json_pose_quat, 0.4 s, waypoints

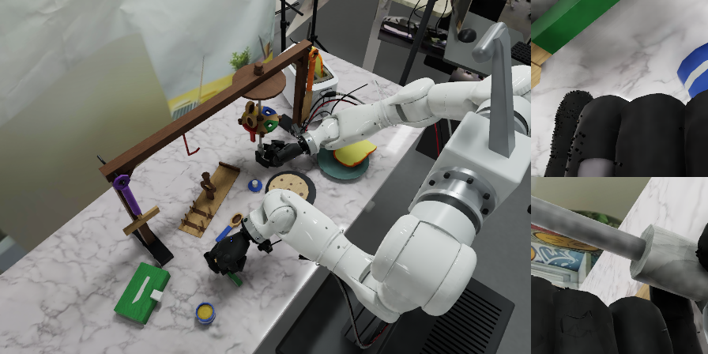R 577 -103 50, 87 11 -48, 5 -99 -13, 20, tips 23 -138 206, 32 -151 190, 12 -122 113, 25 -126 115, 25 -115 98. L 397 275 36, 17 -3 -99, 17 99 0, 44, tips -23 139 194, -12 188 199, -8 130 109, -4 126 98, 9 126 85. Camera 41 551 1052, 36 -46 -81, -79 -61 0
{"right": {"position": [0.577, -0.103, 0.050], "rotation": [0.070, -0.861, 0.013, -0.504], "gripper": 0.020, "thumb": [0.023, -0.138, 0.206], "index": [0.032, -0.151, 0.190], "middle": [0.012, -0.122, 0.113], "ring": [0.025, -0.126, 0.115], "little": [0.025, -0.115, 0.098]}, "left": {"position": [0.397, 0.275, 0.036], "rotation": [0.084, 0.084, 0.993, -0.009], "gripper": 0.044, "thumb": [-0.023, 0.139, 0.194], "index": [-0.012, 0.188, 0.199], "middle": [-0.008, 0.130, 0.109], "ring": [-0.004, 0.126, 0.098], "little": [0.009, 0.126, 0.085]}}

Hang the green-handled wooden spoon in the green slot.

{"right": {"rotation": [0.070, -0.861, 0.012, -0.504], "gripper": 0.000, "thumb": [0.022, -0.138, 0.206]}, "left": {"position": [0.424, 0.275, 0.034], "rotation": [0.087, 0.077, 0.993, -0.010], "gripper": 0.048}}
